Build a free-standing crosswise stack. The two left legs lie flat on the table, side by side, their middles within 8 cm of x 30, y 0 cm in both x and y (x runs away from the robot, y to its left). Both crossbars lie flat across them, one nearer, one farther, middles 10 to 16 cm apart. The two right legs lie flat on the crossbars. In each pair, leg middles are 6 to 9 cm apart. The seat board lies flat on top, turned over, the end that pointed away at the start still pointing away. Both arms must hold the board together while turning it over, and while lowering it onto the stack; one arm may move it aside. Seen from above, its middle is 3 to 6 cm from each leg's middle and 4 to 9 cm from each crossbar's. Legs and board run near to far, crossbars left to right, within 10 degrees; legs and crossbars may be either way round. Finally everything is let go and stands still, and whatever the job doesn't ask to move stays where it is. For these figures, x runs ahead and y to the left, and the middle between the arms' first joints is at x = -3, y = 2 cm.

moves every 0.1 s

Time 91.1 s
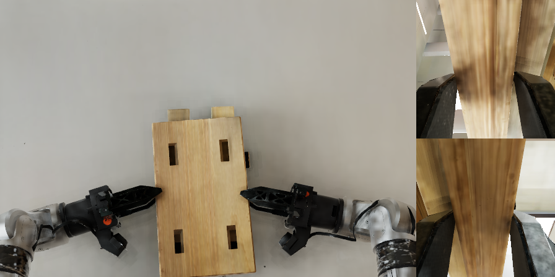C573 R512720294402501520499400501026e562697251 L484720295595500530500600499026e438694248

R500506501e503494505 L500506501
R500500500500500500490 L500500500
L500500500
hold
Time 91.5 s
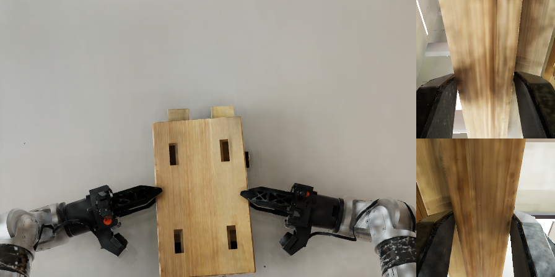C573 R512720294402501520499400500026e563695252 L484720295595499530501600499026e438694249

hold
hold
R500500501500500500515 L499501501500500500516
R501500501500500500515 L500501501500500500516
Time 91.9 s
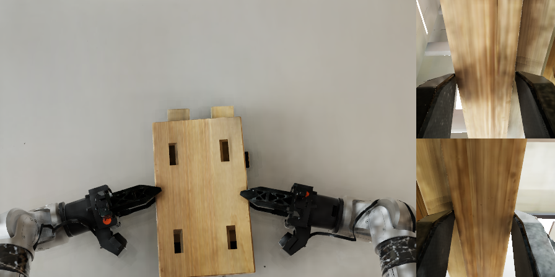C573 R512720294402501520499400500027e563695252 L484720295595499530501600499027e438694249

R501500501500500500512 L500501500500500500512
L502502498
L502501498
L501501499
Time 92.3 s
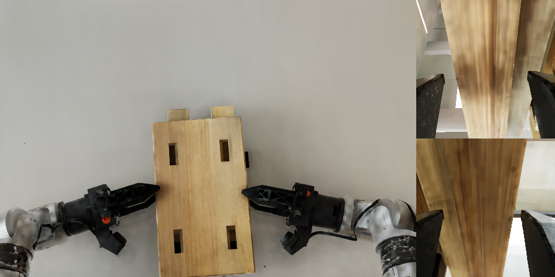C573 R512720294402501520499400500039e563695252 L483720296595500531501600499040e438694249

hold
R508499500 L492500499
R517499500 L483499500
R525494500500500500526 L475494500500500500526
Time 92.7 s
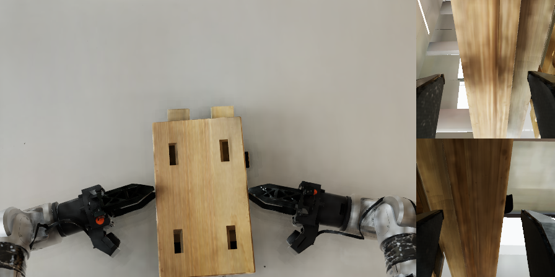C573 R516719295402500520500400499045e564693253 L480720296595499530501600500046e437693249

R527490499499500500526 L472489500500500501526
R526482499499500500514 L473482499499500501514
R524477499e518478500 L476476499
R519478499e515479500 L482478499e486479501
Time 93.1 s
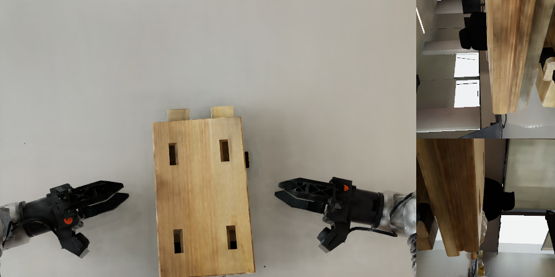C573 R525715295402503520497400500065e569689254 L471715295595502531499600499065e433688249

R512480499 L488479501e490481503
R504490499 L494489500
R502494500 L499496499
R501497501 L499497501
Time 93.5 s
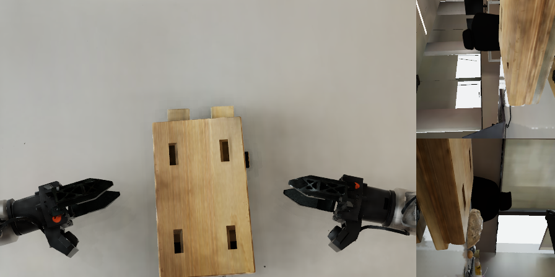C573 R527710295402501520499400500065e571685254 L468711294596501530500600499065e430684250

R501498501 L499497502
R501498501 L498497502
L498497502
L499498502
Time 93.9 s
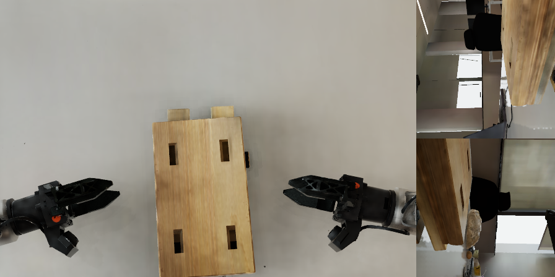C573 R527710295402501519499400500065e571685254 L468710295595500530500600499065e430684250

L499499501
hold
hold
hold
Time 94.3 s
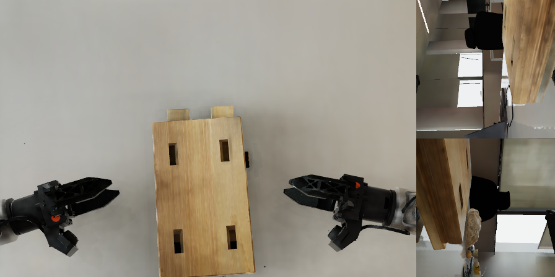C573 R528710295402501520499400500065e571685254 L468710295595500530501600499065e430684250

hold
hold
hold
hold
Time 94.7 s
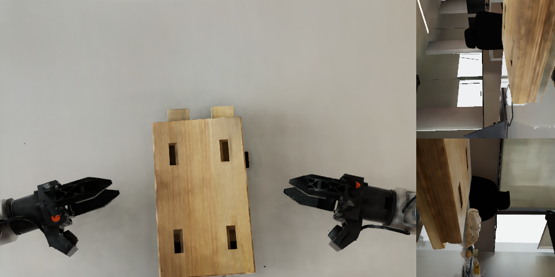C573 R528710295402501520499400500065e571685254 L468710295595500530500600499065e430684250

hold
hold
hold
hold
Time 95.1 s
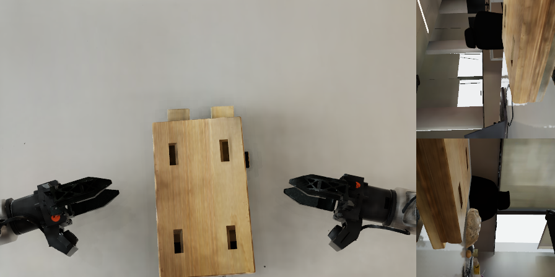C573 R528710295402501520499400500065e571685254 L468710295595500530500600499065e430684250

hold
hold
hold
hold
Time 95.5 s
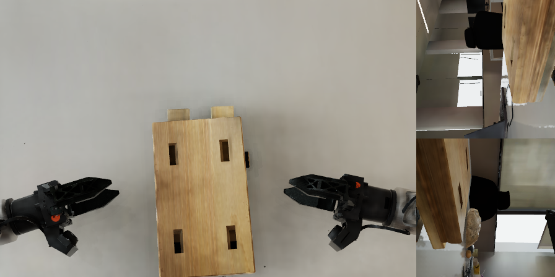C573 R528710295402501520499400500065e571685254 L468710295595500530500600499065e430684250

done
